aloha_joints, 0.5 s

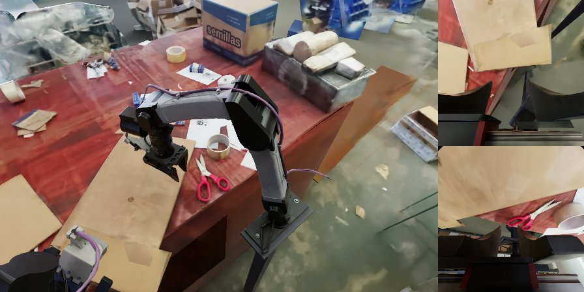R joints 31 108 88 -69 1 7, 277 -164 91, 2 0 -100, 40 -92 1, 40. L joints -61 49 43 -47 -10 10, 135 164 134, 45 -43 -78, -86 -44 -25, 86. Camera -132 6 697, 51 -42 -75, -63 -77 0
[-1.066, 0.848, 0.743, -0.820, -0.180, 0.178, 0.99, 0.536, 1.886, 1.534, -1.196, 0.013, 0.124, 0.46]

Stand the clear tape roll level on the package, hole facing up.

[-1.064, 0.844, 0.781, -0.834, -0.156, 0.165, 1.00, 0.294, 1.745, 1.410, -1.131, 0.000, -0.075, 0.46]
